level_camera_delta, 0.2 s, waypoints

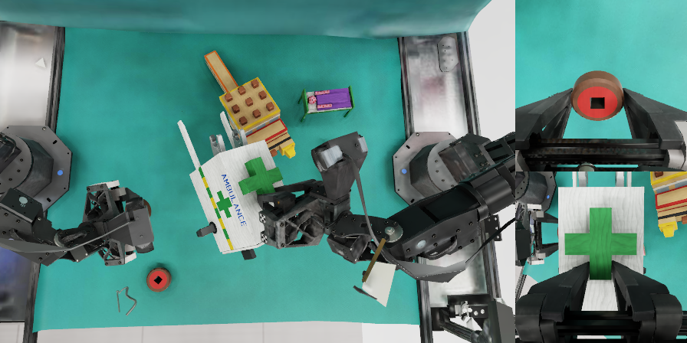R 47 546 60, -61 71 35, 78 50 37, 22. L -212 729 49, 31 89 32, 20 27 -94, 50. Camera 826, 5 98 18, 100 -5 0

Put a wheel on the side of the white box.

R500500500499501501478 L536462481506498475458
